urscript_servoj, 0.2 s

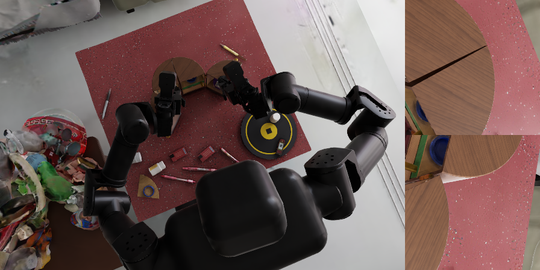R joints -25 -55 41 -129 -96 41 -57, 434 -157 221, 64 17 -75, 24 -97 -2, 0. L joints -37 25 -39 -110 95 71 63, 465 17 227, 53 -29 -80, -49 -87 0, 0. Camera 138 42 1349, 12 -5 -99, -38 -92 0
servoj([-0.4329, -0.9668, 0.7182, -2.2444, -1.6762, 0.7168, -0.9921]) # right
rq_move(255) # right
servoj([-0.6391, 0.4439, -0.6813, -1.9259, 1.6628, 1.2343, 1.1082]) # left
rq_move(255) # left

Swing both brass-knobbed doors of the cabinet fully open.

servoj([-0.4140, -0.9686, 0.7251, -2.2632, -1.6621, 0.7038, -0.9964]) # right
servoj([-0.6327, 0.4405, -0.6837, -1.9237, 1.6511, 1.2290, 1.0998]) # left
